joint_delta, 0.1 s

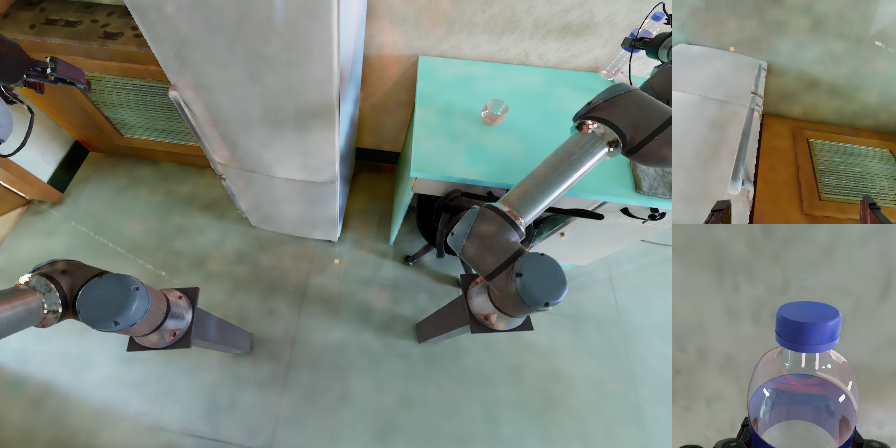R joints 36 -21 38 -160 -53 -203, 824 -1091 171, 86 -17 -48, -20 -98 0, 59. L joints 71 -126 111 -103 -81 -14, 381 504 431, 49 0 -87, 3 100 1, 87. Camera -159 -13 866, 44 -1 -90, -5 -100 -1

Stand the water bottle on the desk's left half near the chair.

R531439596530534415460 L500500500500500500501
